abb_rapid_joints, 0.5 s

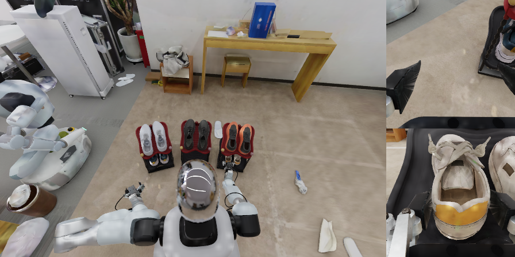R joints -41 75 7 35 30 32 11, 636 -371 152, 96 -23 -19, -23 -97 0, 60. L joints 64 -8 28 -122 -70 -37 -64, 358 449 340, 78 41 -47, 46 -89 0, 93. Camera -128 24 1557, 64 -4 -77, -7 -100 0
T_ROB_R: MoveAbsJ [-41.5,74.8,6.6,35.0,30.1,32.0,11.5], vmax, fine, tool0;
T_ROB_R: g_MoveTo 60.4;
T_ROB_L: MoveAbsJ [64.0,-8.4,28.2,-121.8,-69.7,-36.7,-64.5], vmax, fine, tool0;
T_ROB_L: g_MoveTo 92.6;

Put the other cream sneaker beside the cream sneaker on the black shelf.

T_ROB_R: MoveAbsJ [-41.0,75.1,6.6,34.2,30.2,32.6,11.2], vmax, fine, tool0;
T_ROB_R: g_MoveTo 75.9;
T_ROB_L: g_MoveTo 93.4;
